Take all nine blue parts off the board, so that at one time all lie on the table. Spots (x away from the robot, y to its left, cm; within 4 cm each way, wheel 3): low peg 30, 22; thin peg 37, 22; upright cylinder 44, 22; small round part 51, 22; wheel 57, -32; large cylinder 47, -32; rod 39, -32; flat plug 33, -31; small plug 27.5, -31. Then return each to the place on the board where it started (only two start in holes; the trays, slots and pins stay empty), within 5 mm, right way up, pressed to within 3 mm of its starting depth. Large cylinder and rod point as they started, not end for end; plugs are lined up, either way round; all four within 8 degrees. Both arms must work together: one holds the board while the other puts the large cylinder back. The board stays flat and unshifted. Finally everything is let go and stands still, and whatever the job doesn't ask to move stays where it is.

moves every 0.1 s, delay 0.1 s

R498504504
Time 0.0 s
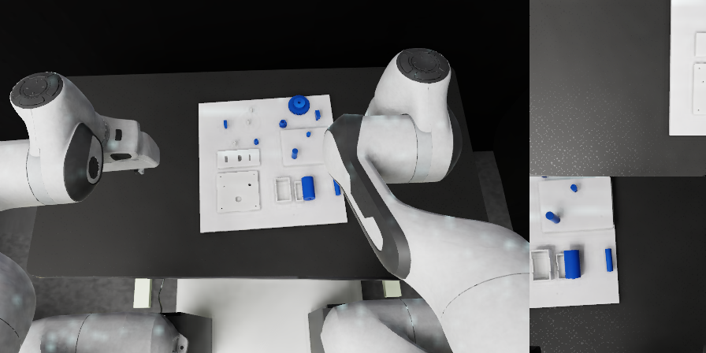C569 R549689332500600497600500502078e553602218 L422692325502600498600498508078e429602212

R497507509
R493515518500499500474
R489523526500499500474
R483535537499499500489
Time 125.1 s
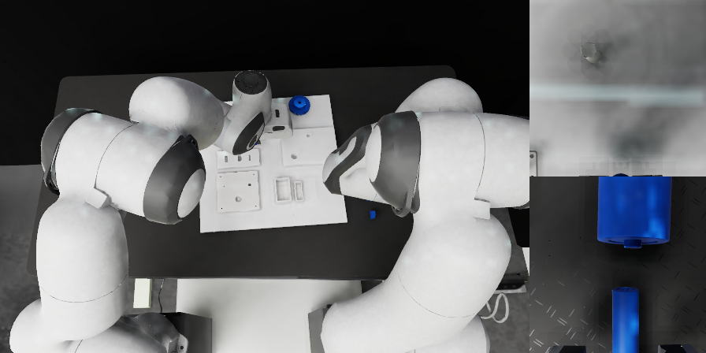C569 R564761347501600499599500511034e555612298 L489759373500600500600500508011e451626302

R502510507 L502508506
R502509505 L502505506
R501505503 L501501505
R500502501 L500499503
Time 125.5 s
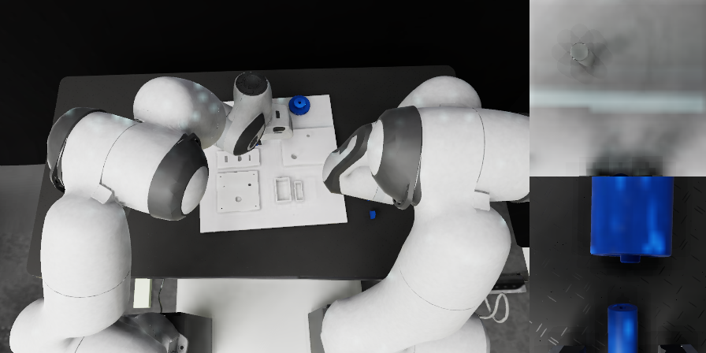C569 R564764348500600500599500511034e556614301 L489762374500600500600500508011e451628303

hold
R499496499 L499499499
R499496499 L499499498
R500496499 L499499498
R500496499 L499499498
R500496499 L499499498
R500496499 L499499498
R500496499 L499499498
R500496499 L499499498
R500497498 L500499498
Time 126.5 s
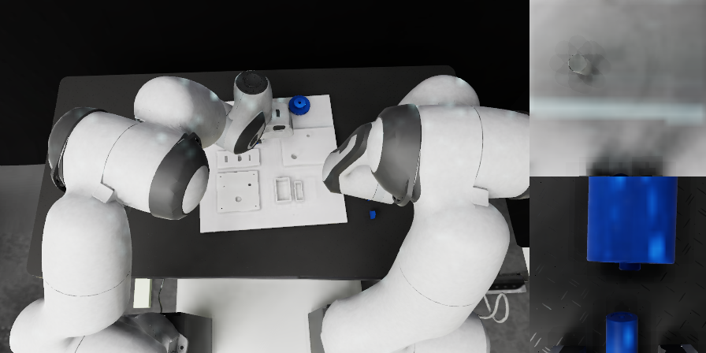C569 R564765349500600500599500512034e556615302 L489762375500600500600500508011e451628304

R500498498 L500499498
R499499497 L500499498
R499499496 L500499498
R499499496 L500499498
R499499497 L500498498
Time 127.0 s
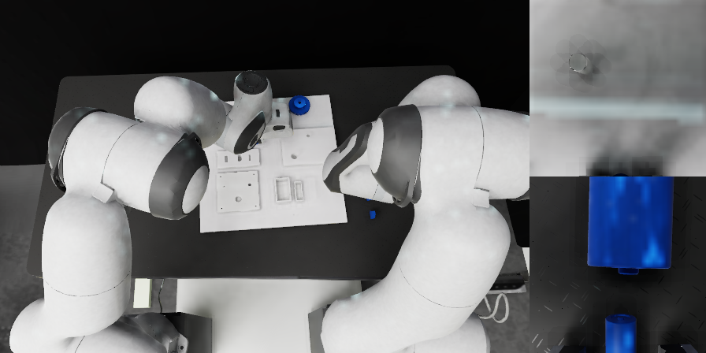C569 R564764349500600500599500512034e556614301 L489762375500600500600500508011e451628304

R500499498 L500498498
L500498498
L500498498
L500498499
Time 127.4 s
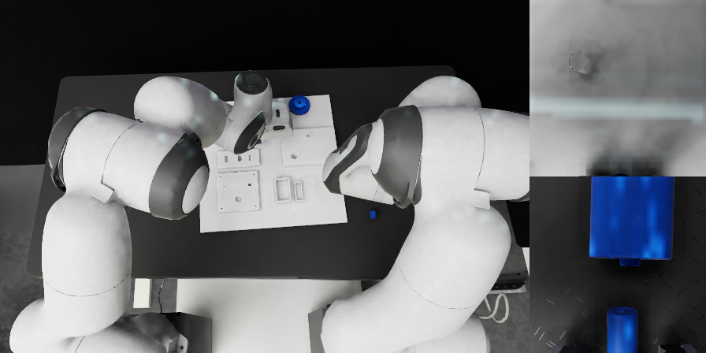C569 R564764349500600500599500512034e556614301 L489762375500600500600500508011e451628304

R500501500499500500465 L500498499500500500520
R500501500499500500465 L500499499500500500520
R500500500500500500482 L500499499500500500519
R500500501500500500487 L499498500
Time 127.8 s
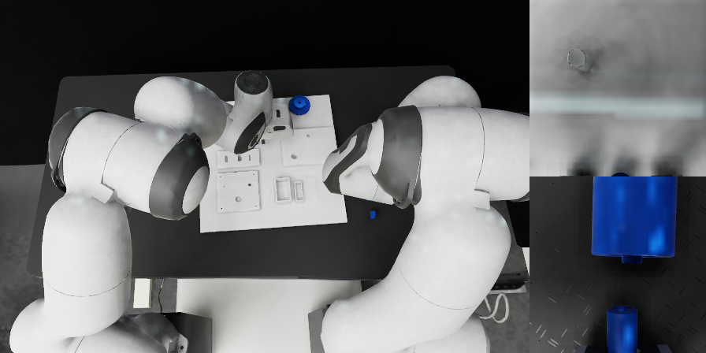C569 R564764348500600500599500512013e556614301 L489762375499600499600501508032e452628304

R501500501500500500487
R501500501500500500487
hold
R500497501 L499493500
R500494501 L500487500
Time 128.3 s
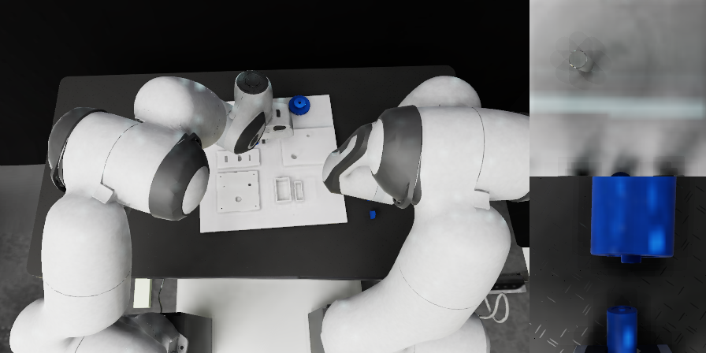C569 R564764348500600500599500512013e556614300 L489761375499600499600501508032e451627303

R500487501 L498474499
R500481501 L496463498
R498473499 L478460490
R495467497 L460461482
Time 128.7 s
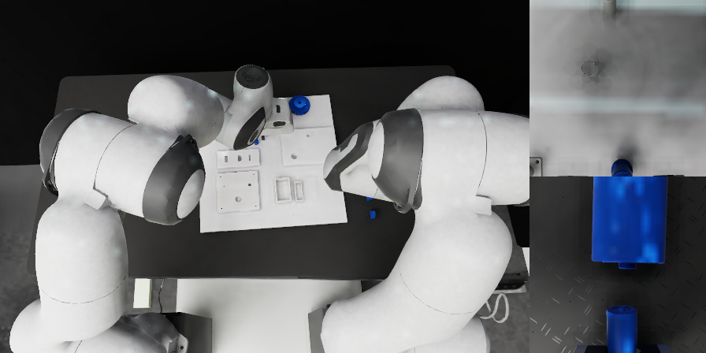C569 R564760349500600500599500512013e555611297 L488754375499600500600501508032e449623299

R486465493 L440471474500500499516
R479466490 L428480469499501498516
R470475487 L423489467500502498511
R465483486 L424494467501502497500
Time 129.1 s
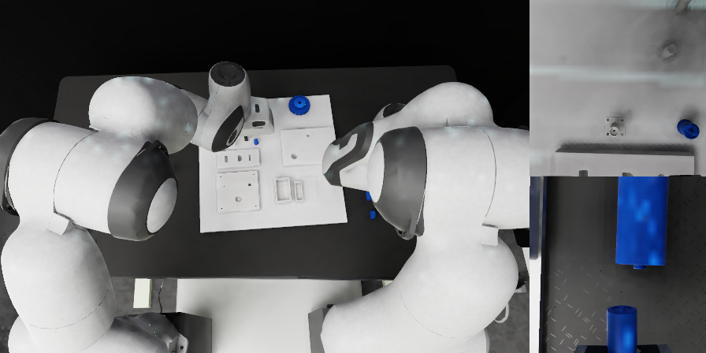C569 R559750348499600500599501512013e552606289 L470746367497600498600503509048e442614292

R463494485 L427497468501502497500
R464501485 L429498469501502496500
R468510487500501498490 L434498471502502496500
R472516490 L437497474502502496500
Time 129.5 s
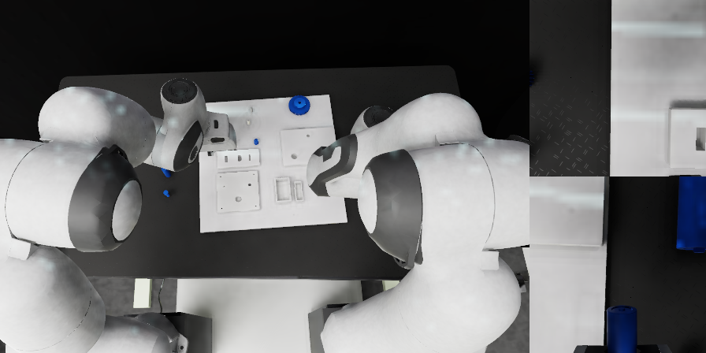C569 R548749344499600498599501512013e549604284 L447746356497600497600503509048e434608285

R481520494 L446497478502501497500
R489525497 L455496483503501497500
R496526500 L469497490503501497500
R499525502 L479497495503501497500
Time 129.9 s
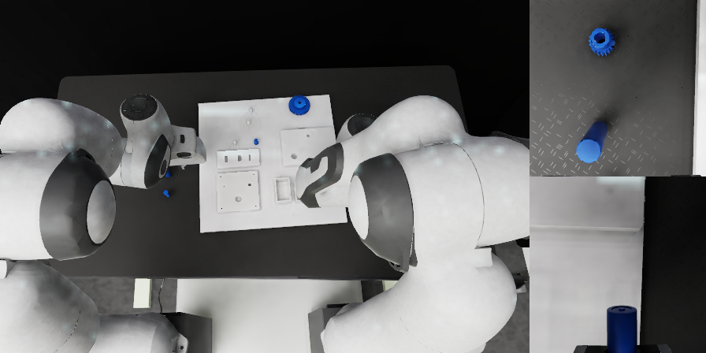C569 R543752341499600499599501512013e547604285 L431747348498600497600502509048e429605281

R499521503 L489498499503501497500
R499516505 L496498503503502497500
R498512506 L499497505503502498500
R498510507 L500497506502501498500
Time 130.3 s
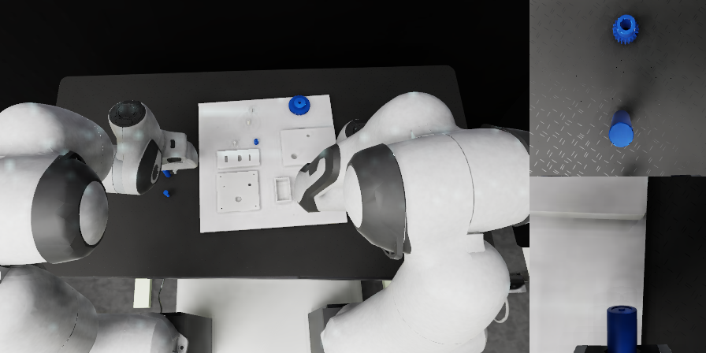C569 R544754340500600498599500512013e546606288 L429747346498600497600502509048e427604280

R498510507 L500497506502501498500
R498510507 L500497506502501498500
R499510506 L500497506502501498500
R500509505 L500498504
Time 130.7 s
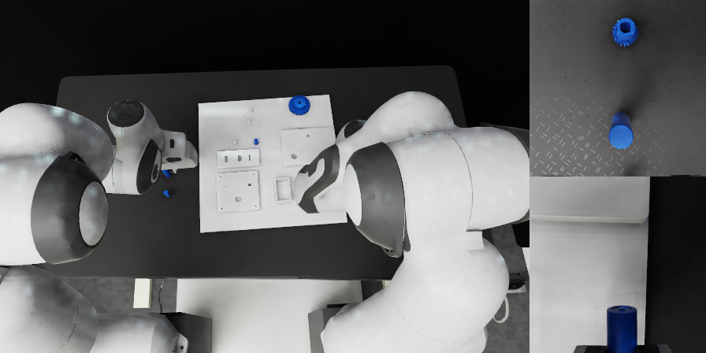C569 R543755341500600500599500511013e546607290 L429746347499600499600501508048e427604279

R501506504 L500499503
R501503503
hold
R500497500
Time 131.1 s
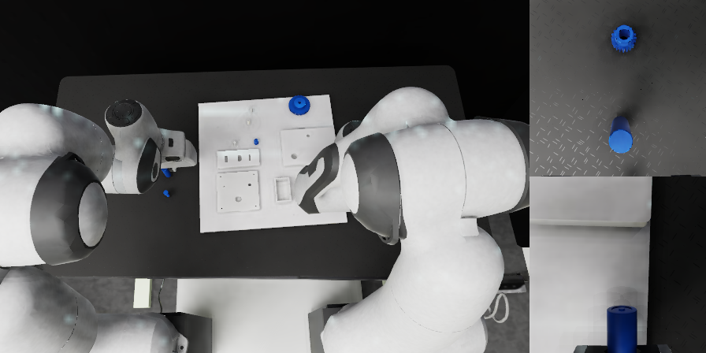C569 R543758342500600500599500511013e546608292 L429746348500600500600500508048e427604279

R499496499
R500496499
R500496499
R500496499
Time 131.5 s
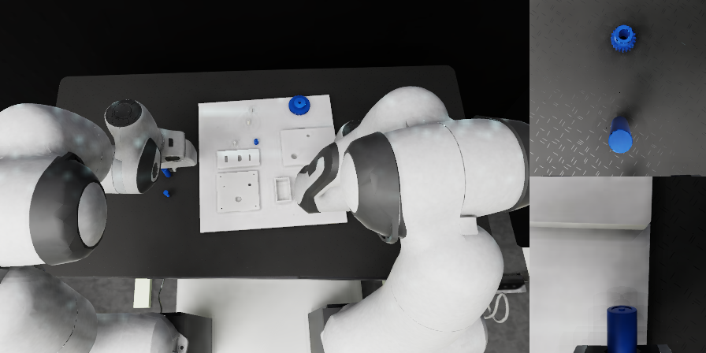C569 R543757342500600500599500511013e546608292 L429746348500600500600500508048e427604279

R500496498
R500496498
R500496498
R500497498
R500497498
R500498497
R500499496
R500499496
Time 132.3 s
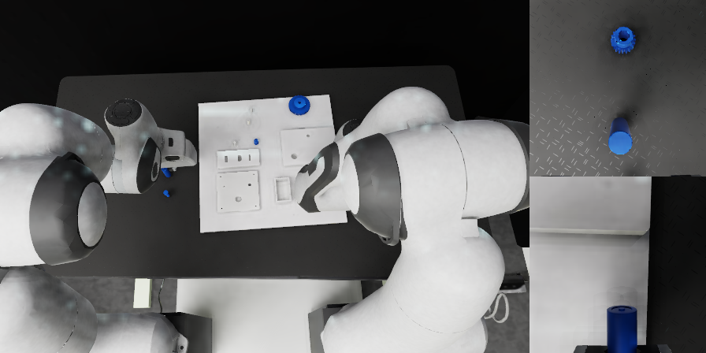C569 R543757343500600501599500511013e546608292 L429746348500600500600500508048e427604279

R500500497
hold
hold
hold
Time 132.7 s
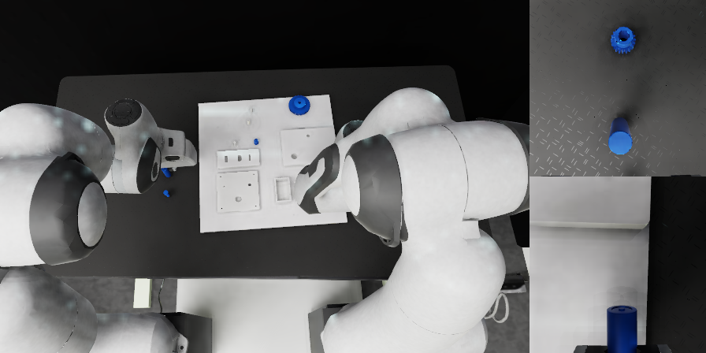C569 R543757342500600500599500511013e546608292 L429746348500600500600500508048e427604280

R500505500 L500510505
R500510500 L500519509
R500510500 L500519509
R500512500 L499525510
R500514501 L499527509
R500516502 L499527509
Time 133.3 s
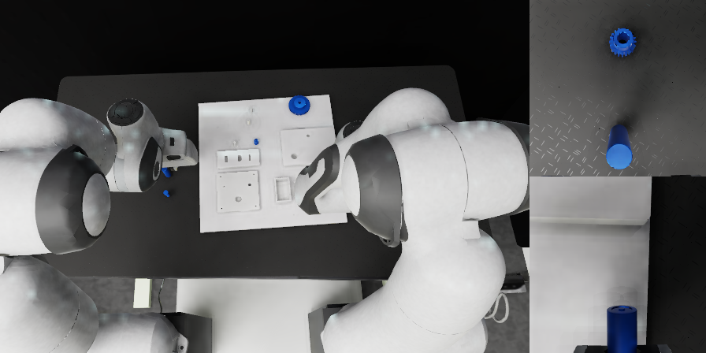C569 R543757341500600500599500511013e546608292 L429750350500600499600500508048e427607284

R500516502 L499523508
R500516503 L498520506
R501515504 L498518505
R501515505 L498516504
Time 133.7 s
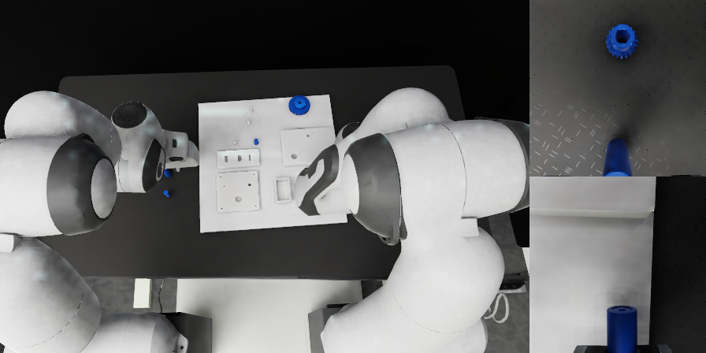C569 R543758341500600499599500511013e546608292 L429754351500600499600500508048e427609288

R501514505 L498516503
R501514505 L498516503
R501514506 L498516503
R501514506 L497513503
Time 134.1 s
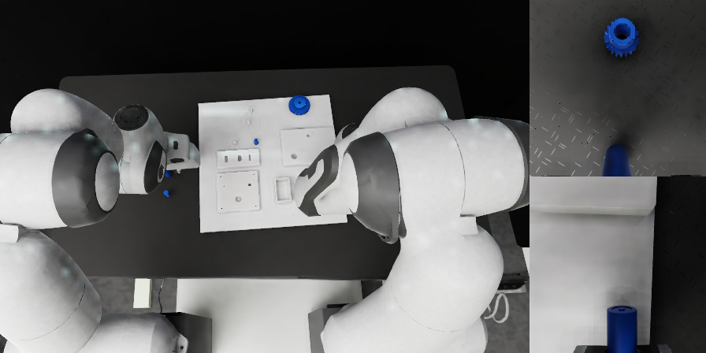C569 R543758340500600499599500511013e546609293 L429757351501600499600500508048e427611291

R501514506 L497511503
R501513506 L497508503
R501513505 L497507503
R500511505 L497506503
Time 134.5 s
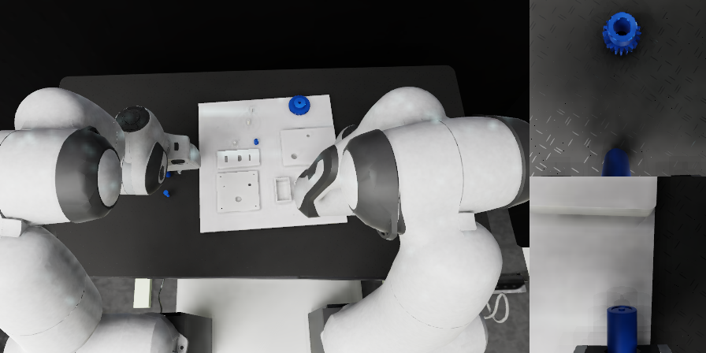C569 R543760341500600500599500511013e546610295 L429758351501600499600499508048e427612292

R500507504 L497506503
R500503503 L498506502
L499505502
L500503501
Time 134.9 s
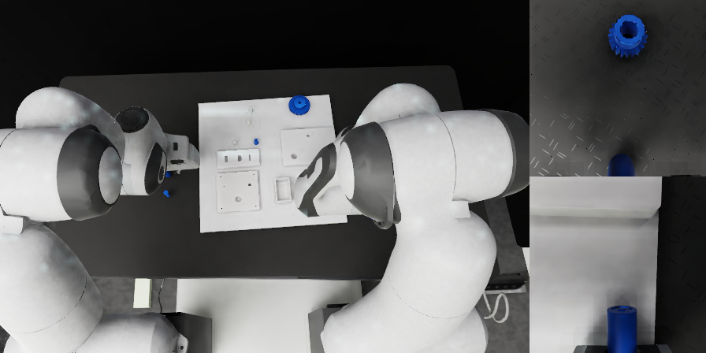C569 R543762342500600500599500511013e546612297 L428760351500600499600500509048e427613293

R500498499
R500498499
R500498499 L501498500
R500498499 L501498499
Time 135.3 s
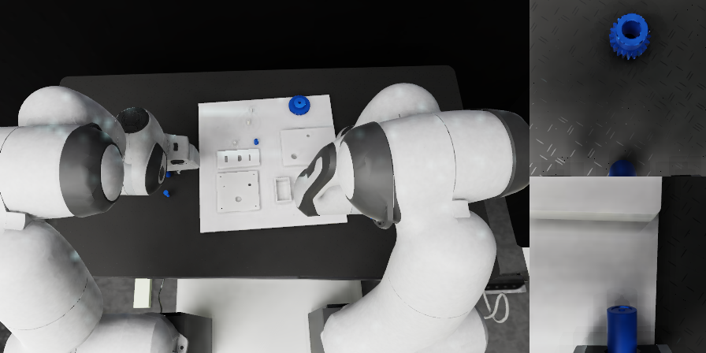C569 R543762342500600500599500511013e546612298 L428760352500600499600500509048e427614294

R500498499 L501498499
R500498499 L500498499
R500498499 L500498499
R500498499 L499498499
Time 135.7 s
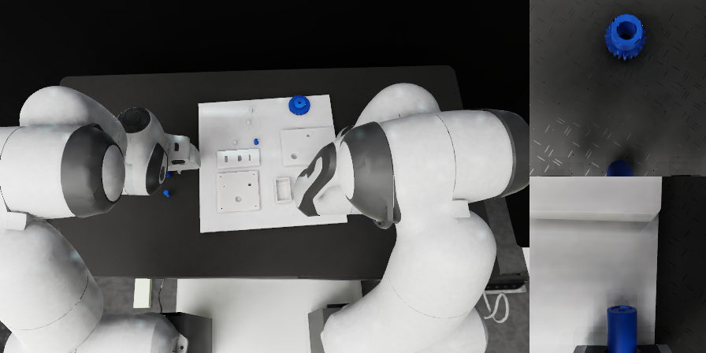C569 R543762342500600500599500511013e546612298 L429760352500600499600500507048e427614294

R500498499 L500498499
R500498499 L500498499
R500498499 L500498499
R500498499 L500498499
R500498499 L500498499
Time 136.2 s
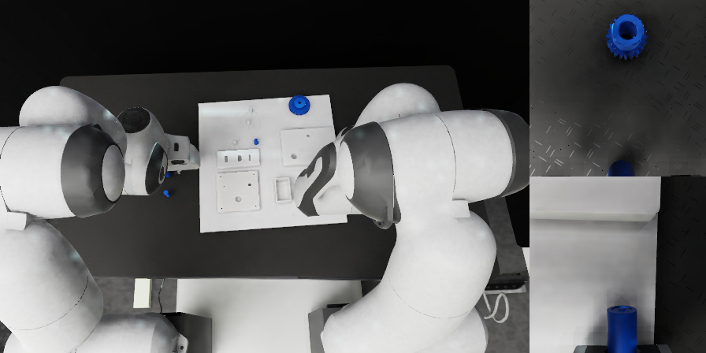C569 R543762342500600500599500511013e546612298 L429760352500600499600500507048e427614294

R500498499 L500498499
R500498499 L500498499
R499498499 L500498499
R499498499500500500519 L500498499500500500460
R499498499500500500519 L500498499500500500460
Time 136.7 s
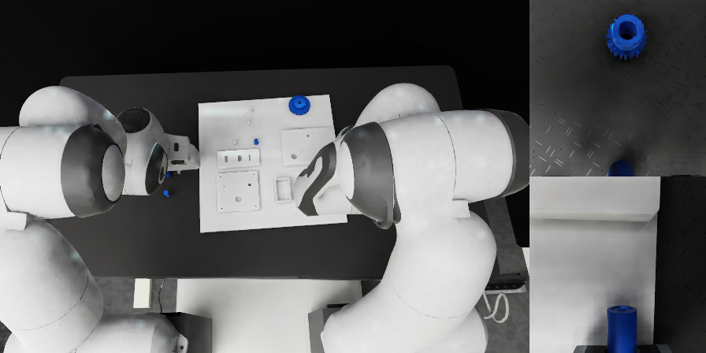C569 R543762342500600500599500511013e546612297 L429760352500600499600500507040e427614294

R500499499500500500519 L500498499500500500467
L500498499500499500485
L500499499500499500485
L500499498500500500485
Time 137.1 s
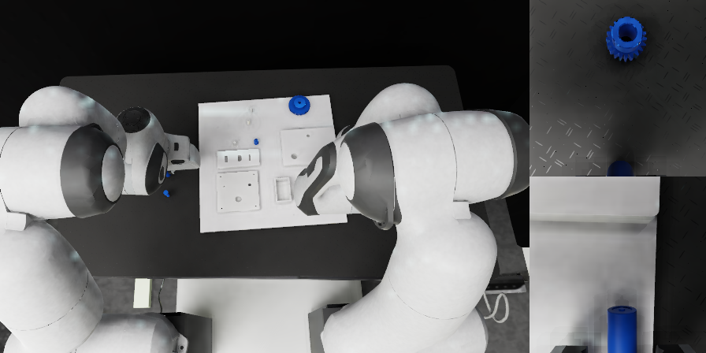C569 R543762342500600500599500511032e546611297 L429760352500600500600500508015e427613294

L500500498
L500500498
R500494499 L500494498
R500487499 L500487499
R503475497 L502474499
R506464494 L504463499
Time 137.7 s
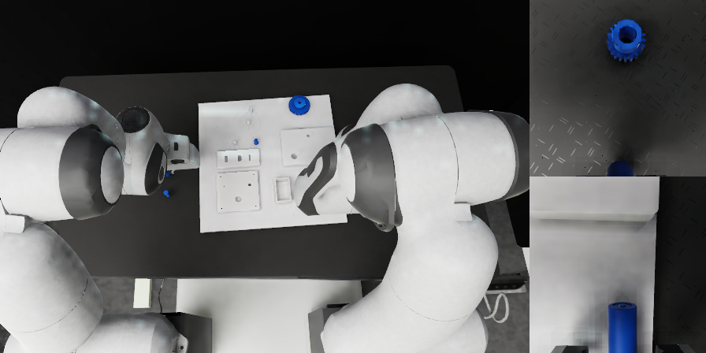C569 R543761342500600500599500511032e546610295 L429759352500600500600500508015e427612292

R520464479500501500500 L520455500
R534467466501502500500 L535451500498500501490
R544478454 L556459501
R550487449501503500500 L569469502497500502490
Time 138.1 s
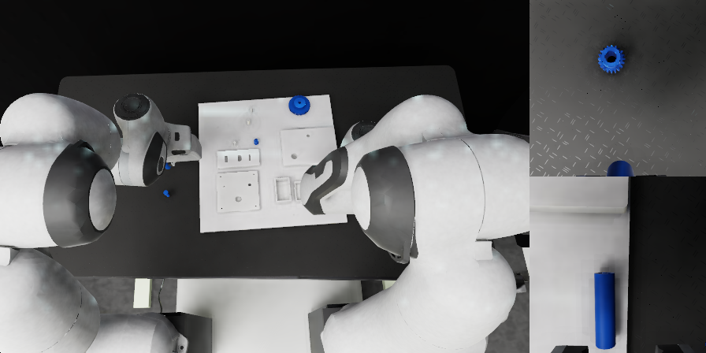C569 R550751336500600499599500510032e549604284 L435745353499600499600501508015e429606283

R546495454501504500500 L577482504497500502490
R540498463502504499500 L578493508496500502490
R529501476502503499500 L578500512496501501490
R520503485 L577504514496501501490
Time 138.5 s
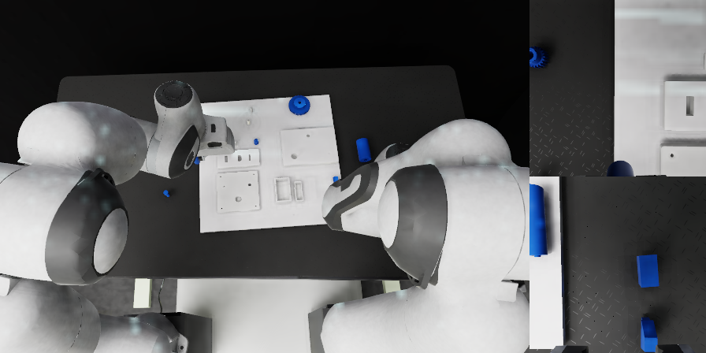C569 R561750323499600498600501507032e554600276 L455739353497600498600503508015e435604278

R512502494 L577509516496500502490
R508501500 L579513517495500502490
R504501503 L581516518495500502490
R503500504 L582518518495501502490
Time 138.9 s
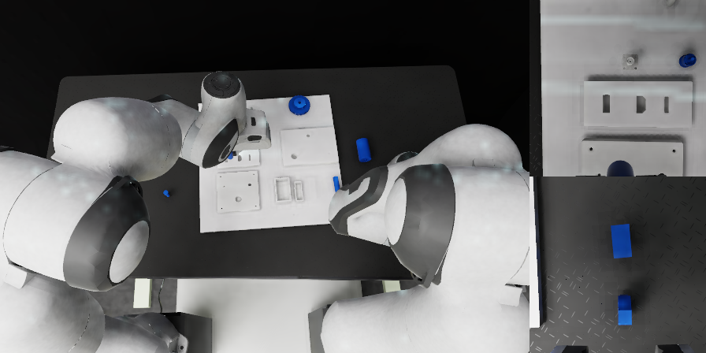C569 R565751320499600498600501506032e555600276 L479736355496600496600505508015e442607280

R503501504 L583520518495501502490
R503501503 L583522518495500502490
R503501502 L578529517495500502490
R502502501 L574536516495500502490
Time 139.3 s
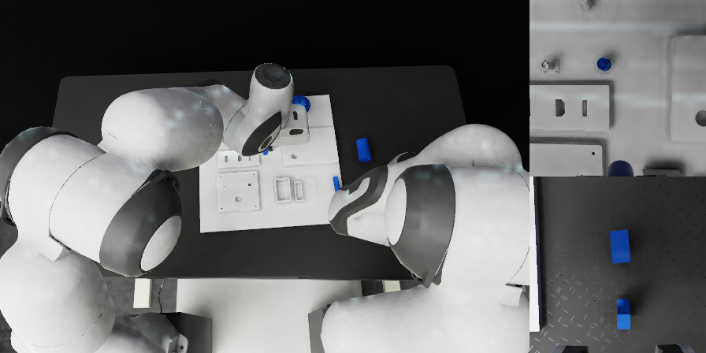C569 R565750321500600499600500506032e555600276 L498737358494600494599507508015e449612286

R501502500 L554546514495500502490
R500502500 L537552512495500502490
R500502500 L521549510496500501490
R500502500 L512542509496500501490
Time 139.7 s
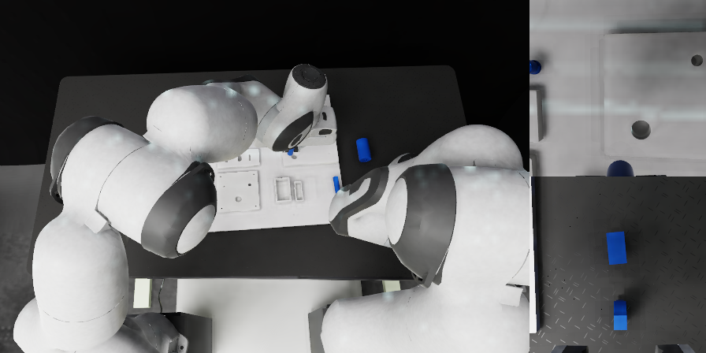C569 R565750321500600500600500506032e555600276 L512745361492599491599509508015e457620293

R500502500 L509529508
R500502500 L509519507
R500502500 L510513506
R500502500 L509511505
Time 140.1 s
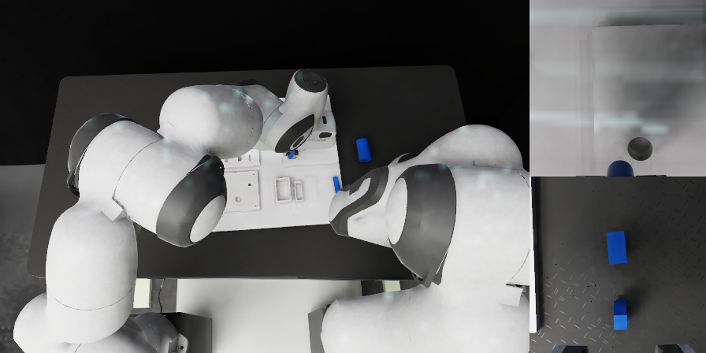C569 R565750321500600500600500506032e555600276 L513751362491599489599510508015e459625297

L509511504
L508512503
L508512503
L507510502
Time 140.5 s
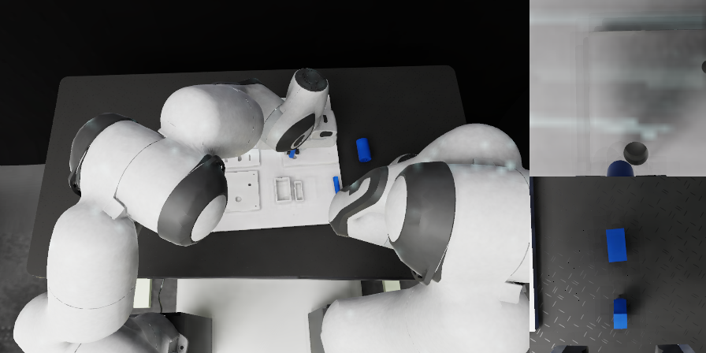C569 R565751320500600500600500506032e555600276 L514752362491599489599510508015e460626298

L505507501
R500500502 L503503500
R500500502
L499496499
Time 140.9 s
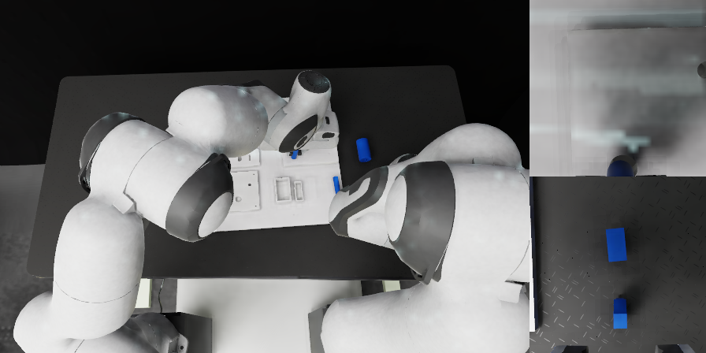C569 R565751321500600500600500506032e555600276 L515755363491599488599510508015e461629299

L499495499
L498496498
L498496498
L498497498
L498497498
L498497498
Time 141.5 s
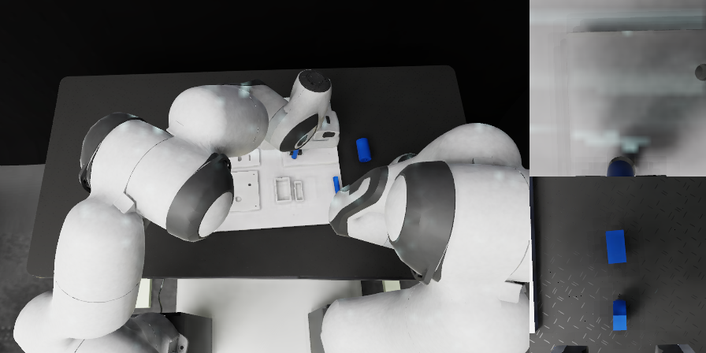C569 R566751321500600500600500506032e555601276 L515755363491599488599510508015e461629299

L498497498
L498497498
L498497498
L498499497
L498500497
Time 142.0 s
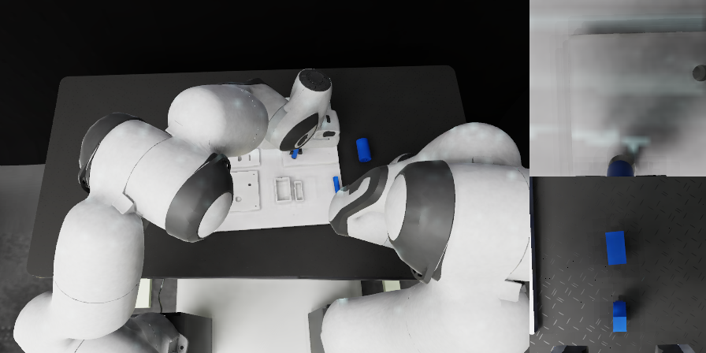C569 R565751321500600500600500506032e555601277 L515754363491599488599510507015e461628299

L498500498
L499500499
hold
hold
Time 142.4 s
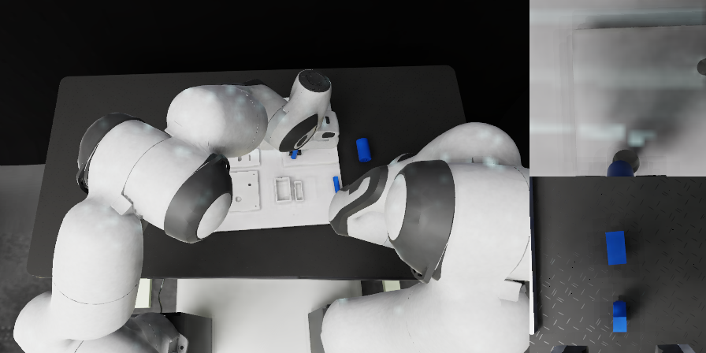C569 R565751321500600500600500506032e555601277 L515754362491599488599510507015e461628299

hold
R500507502500499500500 L501503501
R499514504 L502506500
R500521505 L502508501
R503526505 L503509502
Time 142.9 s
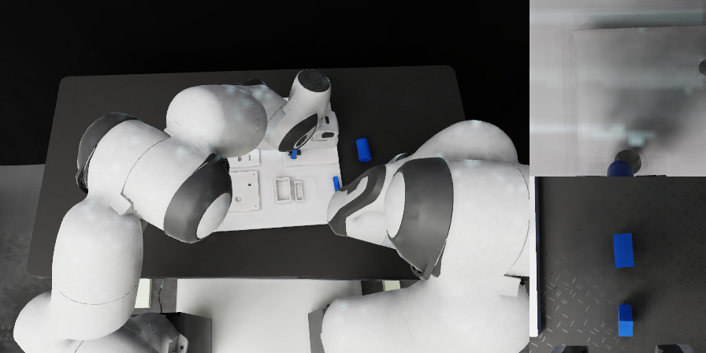C569 R564752322500600500600500508032e556602279 L515754362491599488599510507015e461628299

R505523503 L504509502
R506522502 L504510503
R505518502 L505511504
R505515502 L505511504
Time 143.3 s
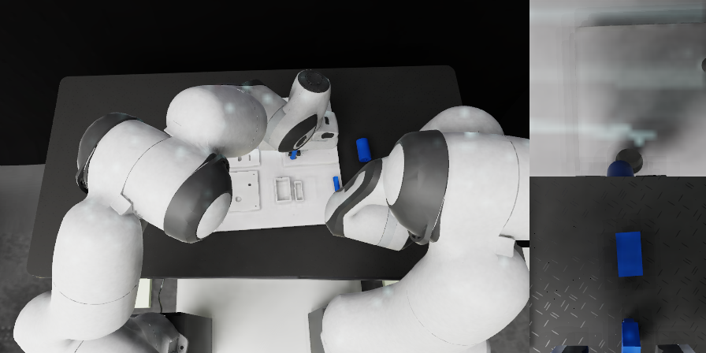C569 R564759322500600499600500508032e558606289 L514754362491599488599510507015e461628299

R504511501 L505512504
R504507501 L506512505
R504503501 L506513505
R505500501 L506514506501500498490
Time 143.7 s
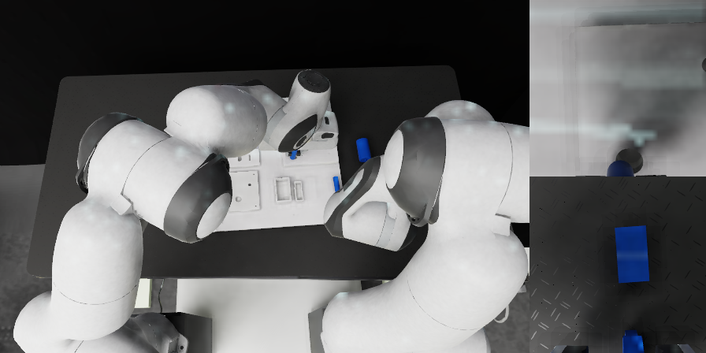C569 R564762322500600499600500508032e559609293 L514754362491599488599510507015e461628299

R505499501 L506514506502500498490
R505498501 L505514505504500496490
R505498501 L504514503506500495490
R504499500 L502514501507500494490
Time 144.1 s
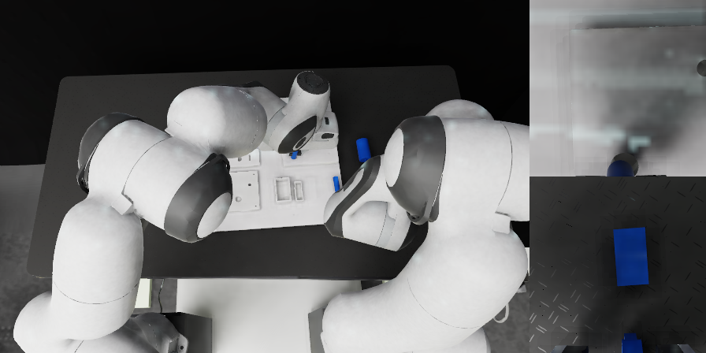C569 R565762323500600499600500507032e559609294 L515755363493599490599507507015e461628299

R503499500 L499512500508500494490
L498511497507500495490
L498507497506500496490
L498504497504500498490
